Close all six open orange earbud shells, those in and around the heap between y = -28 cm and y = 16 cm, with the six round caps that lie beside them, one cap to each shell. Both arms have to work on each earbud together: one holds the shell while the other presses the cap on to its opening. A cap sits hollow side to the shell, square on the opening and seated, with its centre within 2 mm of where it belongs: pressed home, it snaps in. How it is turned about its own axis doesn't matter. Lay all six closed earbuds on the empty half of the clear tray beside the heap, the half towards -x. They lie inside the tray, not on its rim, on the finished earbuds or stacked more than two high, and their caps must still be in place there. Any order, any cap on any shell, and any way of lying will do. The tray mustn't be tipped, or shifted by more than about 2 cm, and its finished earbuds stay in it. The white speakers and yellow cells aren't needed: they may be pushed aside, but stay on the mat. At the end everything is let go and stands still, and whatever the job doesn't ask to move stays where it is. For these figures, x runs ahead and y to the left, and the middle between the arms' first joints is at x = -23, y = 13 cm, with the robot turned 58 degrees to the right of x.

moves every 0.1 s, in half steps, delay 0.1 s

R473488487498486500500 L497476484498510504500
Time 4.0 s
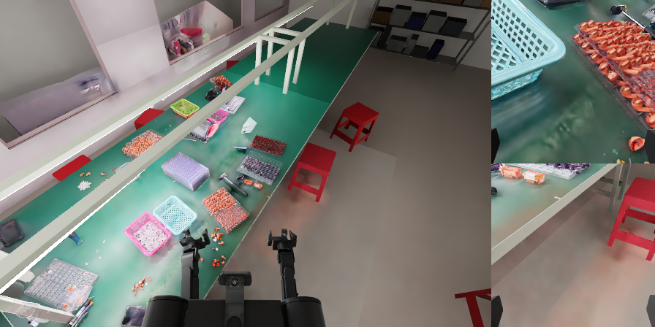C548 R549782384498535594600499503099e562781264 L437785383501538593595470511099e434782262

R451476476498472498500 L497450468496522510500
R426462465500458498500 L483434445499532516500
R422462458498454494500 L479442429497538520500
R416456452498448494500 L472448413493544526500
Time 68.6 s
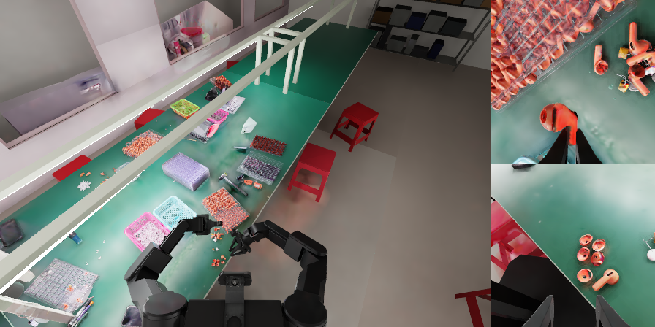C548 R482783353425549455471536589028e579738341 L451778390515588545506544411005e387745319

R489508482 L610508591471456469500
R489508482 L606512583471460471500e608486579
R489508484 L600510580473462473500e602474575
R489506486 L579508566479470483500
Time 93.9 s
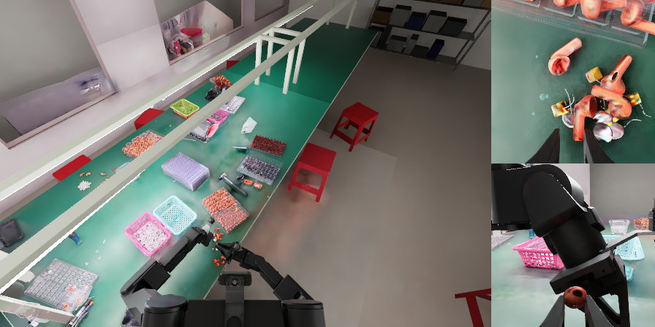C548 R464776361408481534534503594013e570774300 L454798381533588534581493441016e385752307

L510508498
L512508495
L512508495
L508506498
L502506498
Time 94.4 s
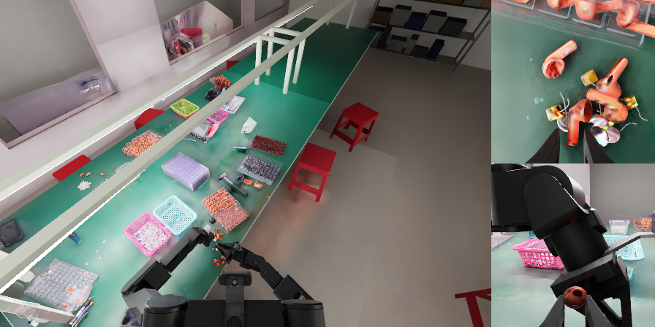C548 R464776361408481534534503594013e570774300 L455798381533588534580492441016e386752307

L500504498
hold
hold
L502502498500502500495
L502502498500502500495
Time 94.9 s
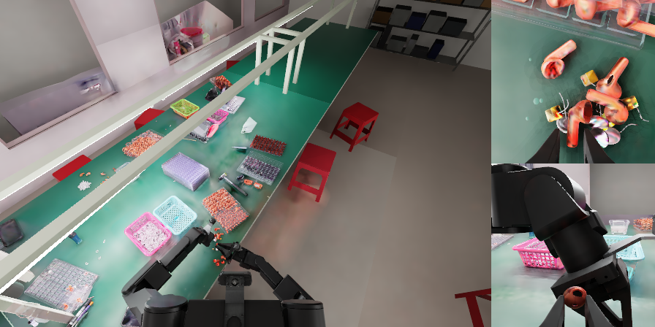C548 R464776361408481534534503594013e570774300 L455799381533588533580493441016e386752307

L500502498498500500493
L498500500500500500494
L500500500500500500495
L498500500500500500495
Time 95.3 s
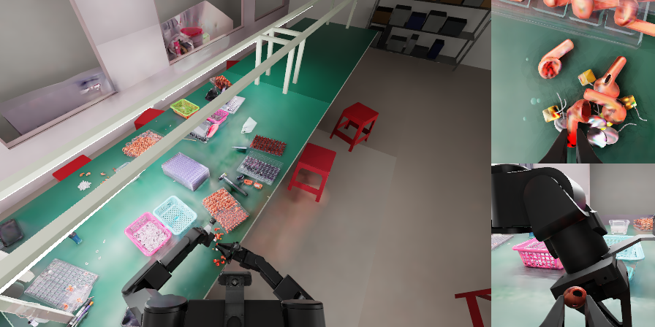C548 R464776361408481534534503594013e570774300 L455799381533588533580493440006e386752307

L500500500500500500495
L498500500500500500495
L496482498500500500505
L494466494
R496508502501506486500 L485450485510496504500
R496514504505512470500 L477440477520492507500
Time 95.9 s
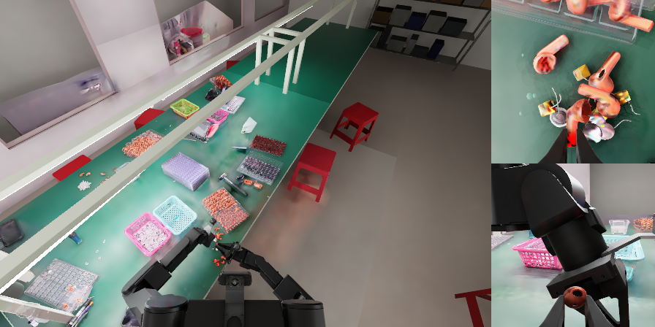C548 R464777362408483536536503593013e571774300 L456797379532589533580493441006e385752307

R494508500508512464500 L468450463525492511500
R492506500510514459500 L474460455527492511500
R490504498510512463500 L480466459524492509500
R486502495509510468500 L486468463520494505500
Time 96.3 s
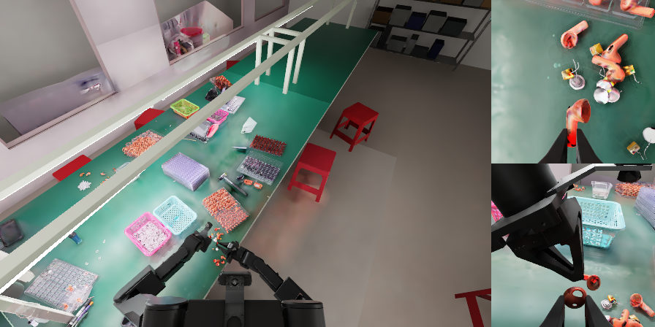C548 R465781365412508546545488588013e571774298 L450790373521585549585509447006e381752299

R474502497505504480500 L487472473518496505500
R462496500504500496500 L487476475514498505500
R458496506 L491480480510498504500
R458498508 L497482484506498502500
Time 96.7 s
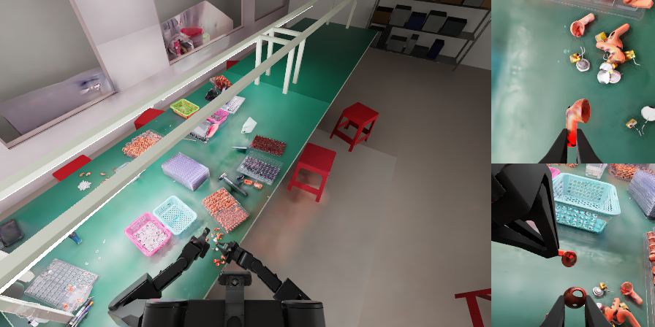C548 R464783365416518551548481586013e570775298 L447787369515580558586518452006e379752293

R468502509 L504486490
R472496511 L508490492
R476490511 L508492494
R480488509 L506494494
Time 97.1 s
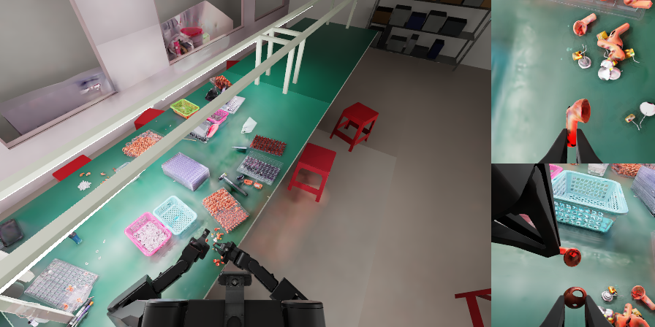C548 R461785365416519551548482586013e566775299 L447785367514579560586520454006e378752292

R482490507 L506494496
R482490505 L504494496
R482490505 L506494496
R486490505 L504494496
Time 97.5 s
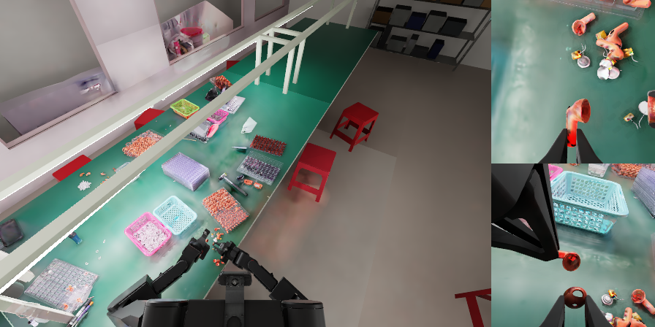C548 R460784366416519550547481586013e566775299 L447785367514579560586520454006e378752292

R494496502 L504496498
hold
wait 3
R488502507
R478504511
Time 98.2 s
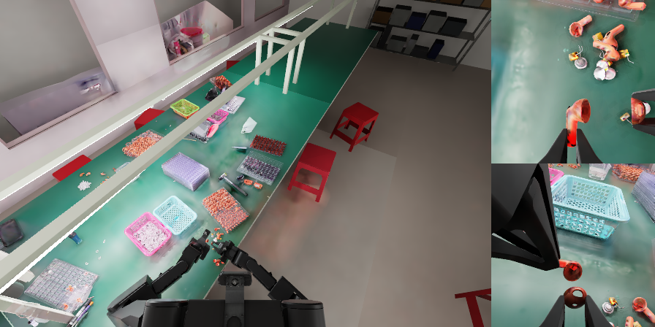C548 R458783366415518550547480586013e564775301 L448785367515578560586520453006e378752292

R478502511
R486502505
R494504504
R494504504
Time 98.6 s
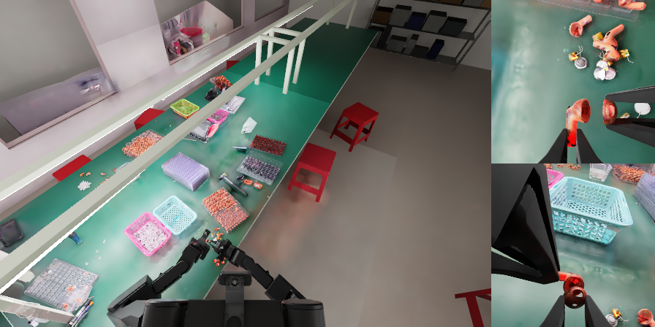C548 R455784368415518550547480586013e561775302 L448785367515578560586520453006e378752292

R492500504
R494500502
R496502502
R496502502
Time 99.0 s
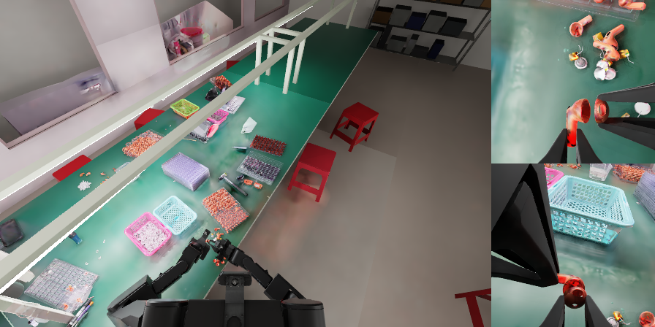C548 R454784368415518550547480586013e560775303 L448785367514578560586520453006e378752292

R494500502
R494500502
R494500502
R494500504
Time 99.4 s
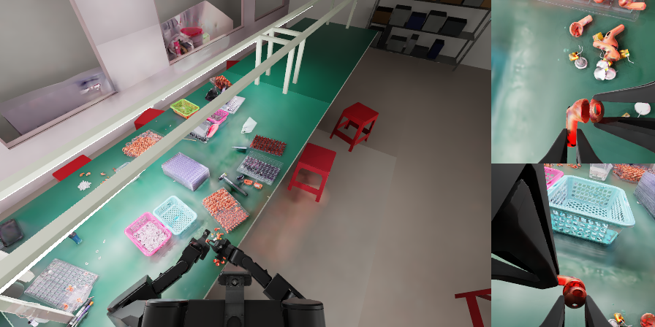C548 R453784369415518550547480586013e560775304 L448785367514578560586520453006e378752292

R492500504
R492502504
R492502504
R494502504
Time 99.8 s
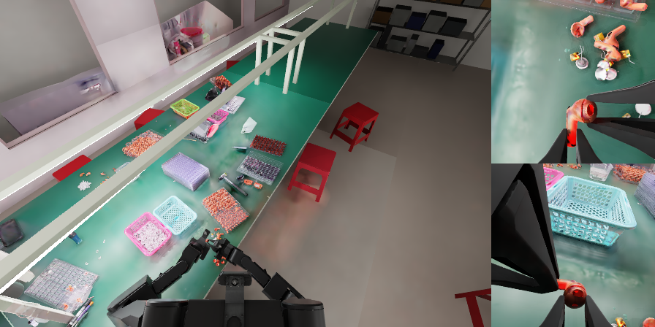C548 R452785369415518550547480586013e559775304 L448784367514578560587520454006e378752292

R494500504
R496500502
R496500502
R496500502
R496500502
R496498502
R496498502
R496498502
R498498502
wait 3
R498498502500500500515
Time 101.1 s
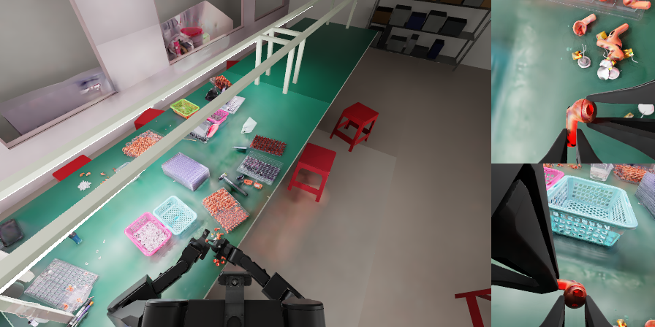C548 R452785370415518550547480586013e558775304 L447785367514579560587520454006e378752292

R498498502500500500515
R498498500500500500510
L496502502
R500498496 L494504502
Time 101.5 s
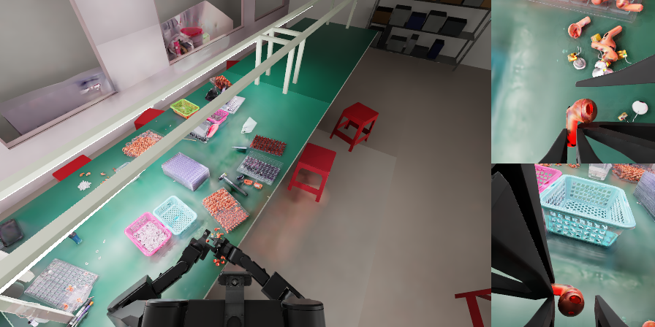C548 R451785371416518551547480586027e558775305 L448784366515578560586520453006e378752292

R500498496 L494504502
R519496485 L488506507
R537492476 L480508511
R537486476 L480500539498500502500
R529492479 L479494565494502502500
R526504489 L501476604496502500500
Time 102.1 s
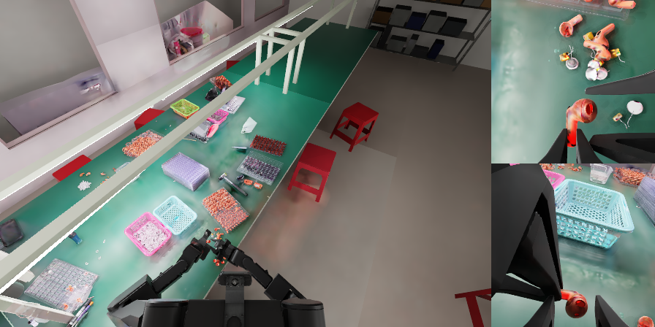C548 R454782368415517550546478586027e561775303 L449786368518580557585517449006e379752294

R530510491 L523470619496502498500
R530514495 L563484615492506494500
R524514497 L577496609490506494500
R520512499 L585508600488506497500
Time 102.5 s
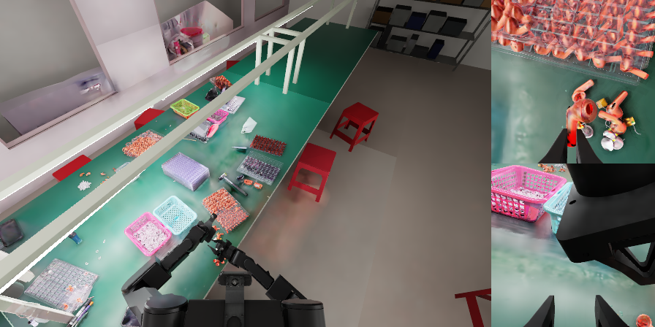C548 R455781366415517549546478586027e562775302 L458782387523582553582513444006e388751311

R520512499 L586512596488506497500
R520512499 L584512588488506497500
R516512499 L578512585488506499500
R508506500 L563512571490504498500
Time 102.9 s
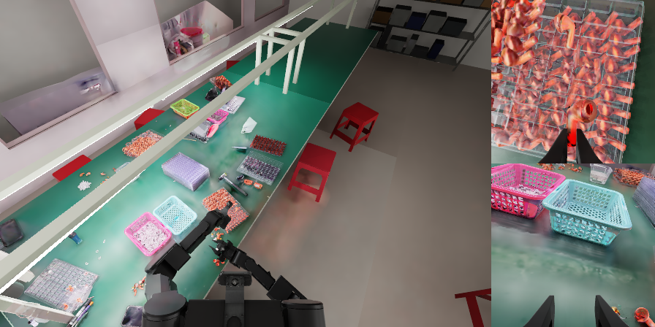C548 R457782366415517550546478586027e563775301 L478783403530585544578505437006e405751329

L549510562492502498500e568482549
L532512547492500500500e554486536
L526512543494498500500
L506510534
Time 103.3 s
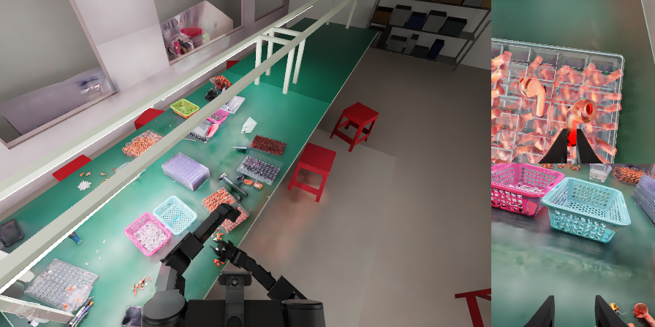C548 R457783366415518550546479586027e564775301 L489786411533587538575501433006e417748337

L491516522
L484524511
L488526505
L492520504
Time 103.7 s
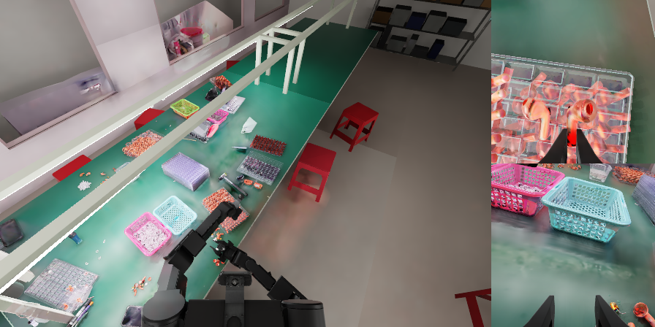C548 R457783366415518550546479586027e564775301 L491788415534586538575500434006e421747340

L494520502
L494514500
L494512500
L492510500
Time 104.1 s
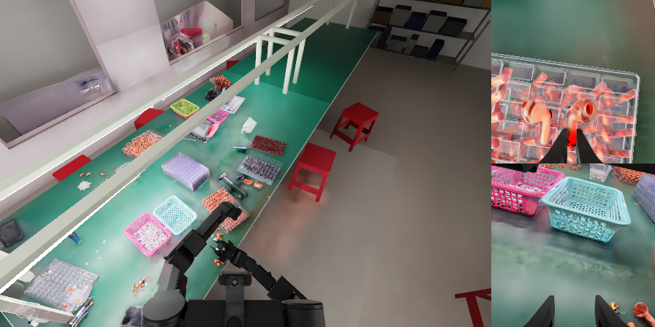C548 R457783366415518550546479586027e564775301 L491790416534586538575500434006e421747340

L492510500
L494510500
L494510500
L494506500
L498504498
L498504498
hold
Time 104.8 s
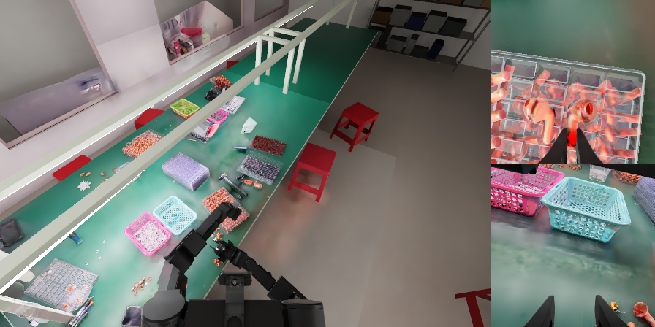C548 R457783366415518550546479586027e564775301 L490791416533586538575500434006e421747340

hold
hold
hold
L500500500500500500523
L500500500500500500523
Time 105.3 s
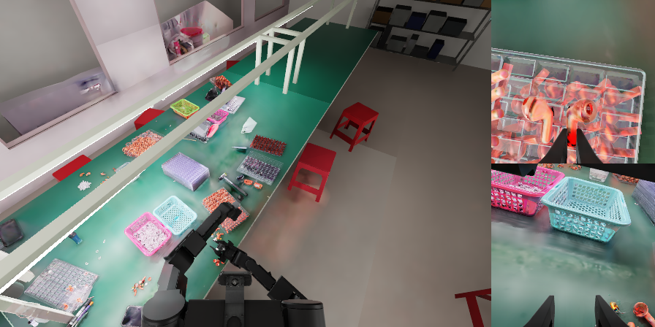C548 R457783366415518550546479586027e564775301 L490792415533586538575500434006e421747339

L498500500500498500515
L500500502
L500498500
hold
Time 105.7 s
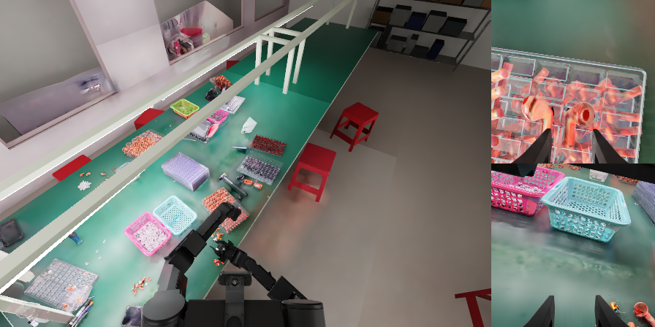C548 R457783366415518550546479586027e564775301 L490792415533587538575500434027e421747339

hold
L500478498
L496458494
R526500497 L493450472500502496500
R552500492 L480452457
R582504488 L462480420498502494500
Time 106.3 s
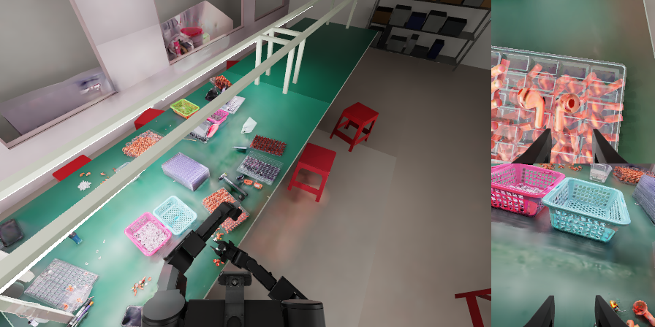C548 R460782365415518550546480586027e567775300 L490786412532587537575500434027e419748338

R591502486 L459500392496504494500
R583496484 L460504374494504492500
R573494487 L462496370494506492500
R556492489 L462488372496506492500
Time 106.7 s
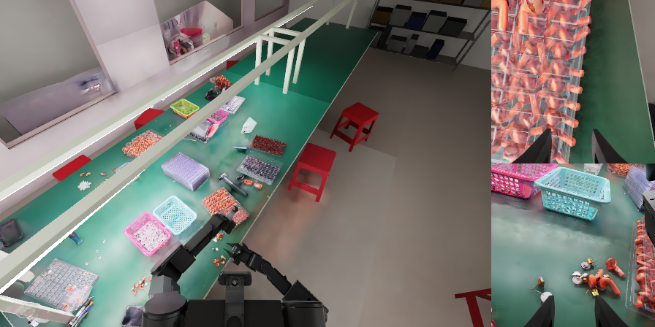C548 R477784363416519550547479586027e581771294 L482788390534589531574495433027e407756324

R548494492 L460490372498504492500
R524496495 L462492374496504492500
R508500498 L462494374494506494500e426490421
R496498498 L469490395496504494500e433480439
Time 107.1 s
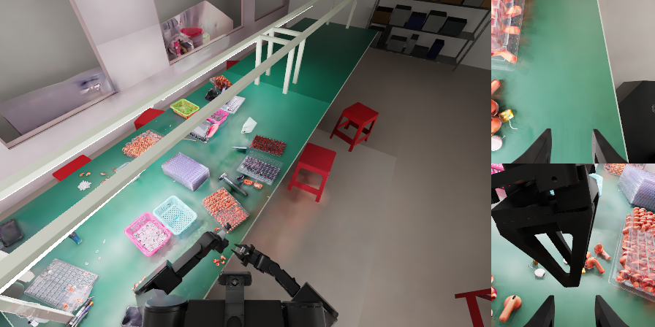C548 R485783362416519550547479586027e588768291 L475789365538588527573489433027e394759307

R494498498 L470492411498506498500
R494498498 L485498425496506496500
R494498498 L487500435496504496500
R494498498 L494506464
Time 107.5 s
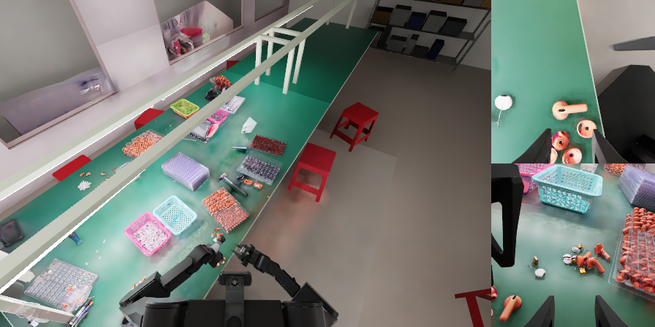C548 R485783361416519550547479586027e588768291 L470789350541588524572486432027e385757297

R496498500 L501514484
L506518498e496494510
L506522498e499494512
L502520502
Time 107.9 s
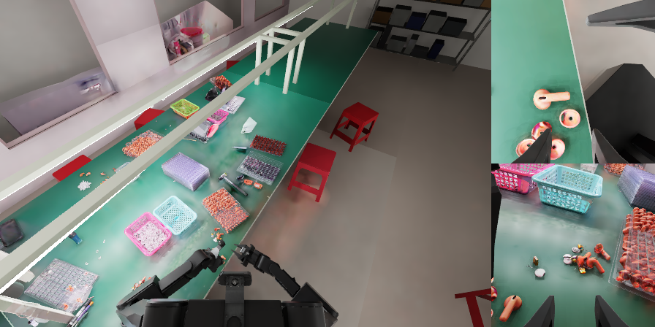C548 R485783361416519550547479586027e588768291 L471791346543587524571484431027e384757294

L499510512
L497504512
L498498510
L498496510
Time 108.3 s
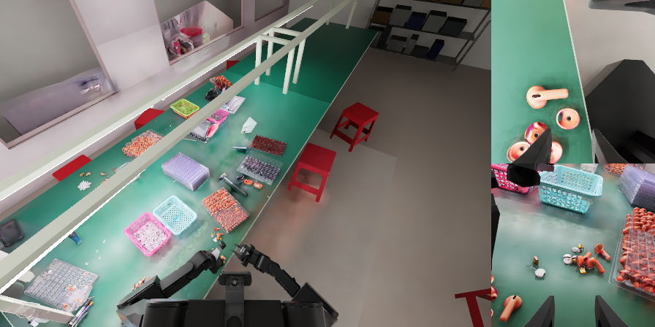C548 R485783361416519550547479586027e588768291 L472795345542588522571483432027e384757295

L498496510
L498496510
L498496510
L498496510
L498496506
hold
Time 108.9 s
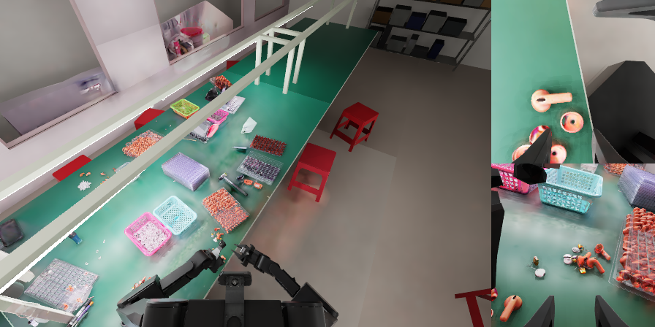C548 R485783361416519550547479586027e588768291 L471794346542588523571484432027e384757296

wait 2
L506506506500504500500
L510510510
L506510510
L510510504
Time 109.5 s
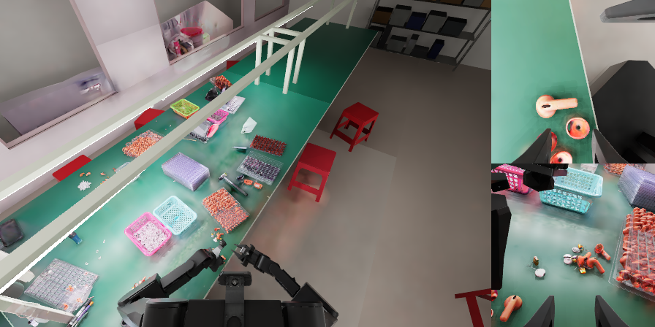C548 R485783361416519550547479586027e588768291 L472795348541588523570485431027e385757297

L512512499
L510516500
L508512498
L506512498
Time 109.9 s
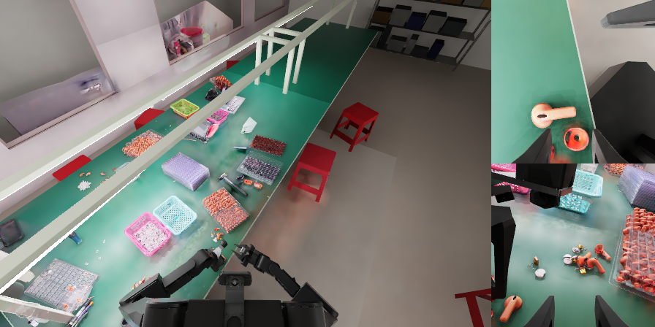C548 R485783361416518550547479586027e588769291 L473797348542588522570484430027e386757297

L506512496
L506510496
L506508494
L506506494
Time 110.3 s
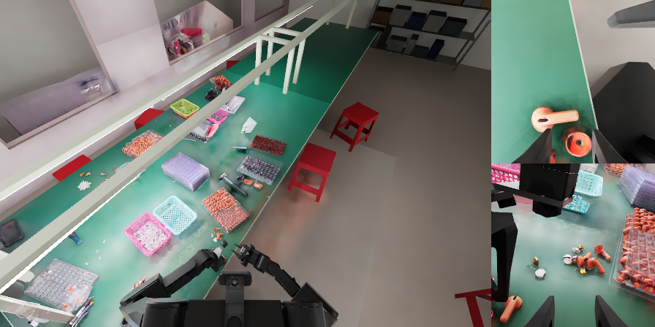C548 R485783361416518550547479586027e588769291 L473798349542588523570485431027e386758297

L506504494
L504504494
L504504494
L504502496
L502502496
L500502496
L500504496
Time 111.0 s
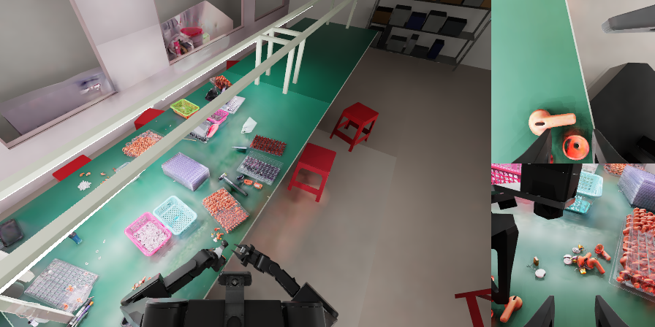C548 R485783361416518550547479586027e588769291 L474798349542588523570485430027e387758297

L500504496
L500502496
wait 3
L500500498
L502498496
L502498496
L504498496
hold
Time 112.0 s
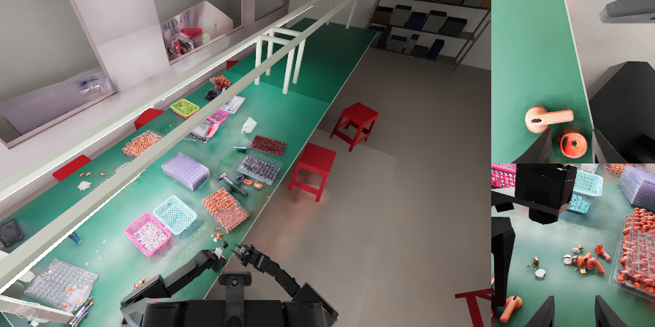C548 R485783361416518550547479586027e588769291 L474799348542588522570485430027e387758297

L502498498
L502496498
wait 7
L500502500500502500495
L500500500500502500495
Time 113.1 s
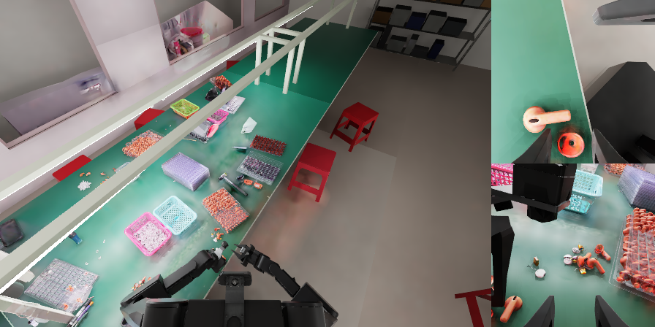C548 R485783361416518550547479586027e588769291 L474799348542588522570484430026e387758297

L498502500500500500494
L498500502500500500494
L498502502500500500494
L498500502500500500494
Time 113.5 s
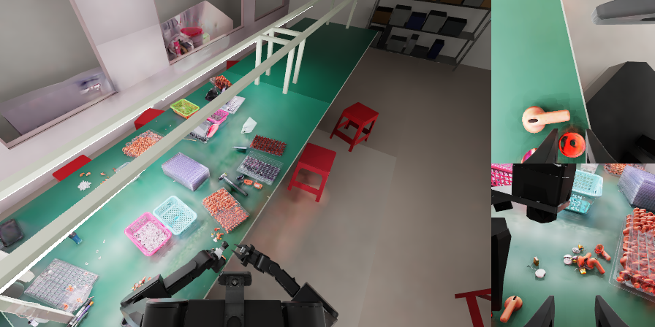C548 R485783361416518550547479586027e588769291 L474799348542588522570484430017e387758297

L498500502500500500494
L500500502500500500495
L500500502500500500495
L496482500500500500507
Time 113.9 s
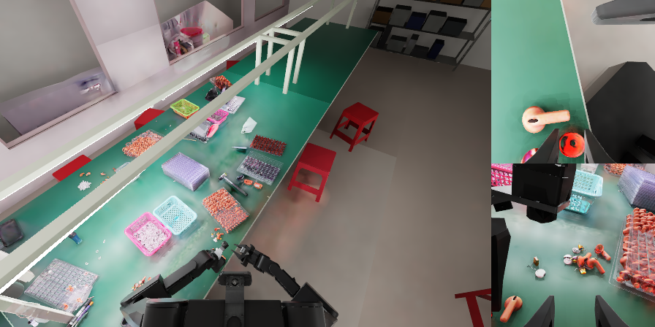C548 R485783361416518550547479586027e588769291 L474799348542588522570484430016e387758297

L494464498
L488452509495496488500
L481448521491490478500
L464456544487482473500
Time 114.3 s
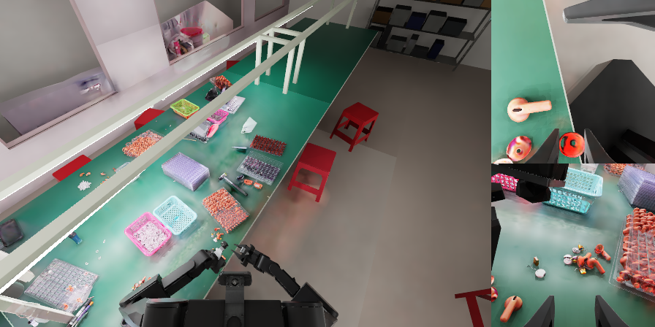C548 R485783361416518550547479586027e588769291 L474794346547587517569476432016e385757296

L466460546482482465500
R480494497499500516500 L455472556476476461500
R458488496497500532500 L449476558470474457500
R442492495494500540500 L443482559470472459500
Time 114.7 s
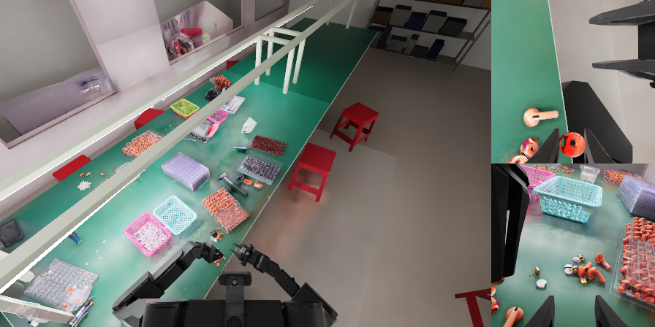C548 R483780361414510550547481586027e586770291 L471784352570570510563445445016e381754293

R440500493492500544500 L446484555468472455500
R448506494492502538500 L450486550468474459500
R452510494491502530500 L454490548470474463500
R462512498493500518500 L468490538476480467500
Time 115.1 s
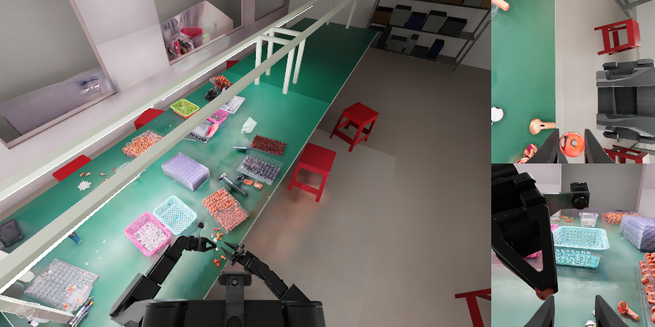C548 R471775361415484550551497586027e574775291 L463778362588547510547418469016e380754290

R468514503492498506500 L479492529481484473500
R478510509 L487496521485488479500
R482504511 L491496514489490482500e520520489
R485498513 L500502506492494490500e518518489
